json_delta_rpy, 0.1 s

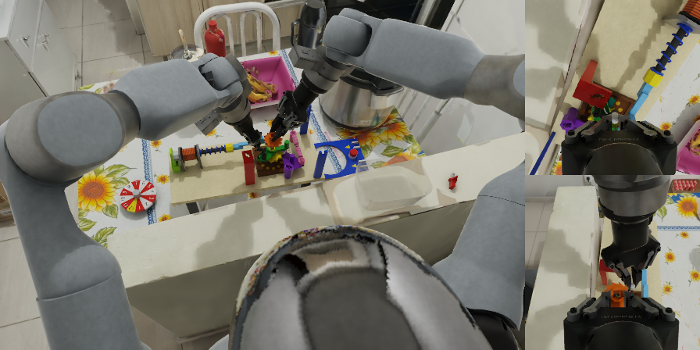R 526 -111 330, -1 51 -86, 100 1 -1, 19. L 559 -76 253, 11 -28 -95, 93 38 0, 11. Camera 4 48 1019, 51 -13 -85, -25 -97 0

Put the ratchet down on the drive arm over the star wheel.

{"right": {"position": {"x": 6.3, "y": -1.6, "z": -3.9}, "rotation": {"roll": 0.0, "pitch": 0.0, "yaw": -0.3}, "grip": 0.00}, "left": {"grip": 0.00}}
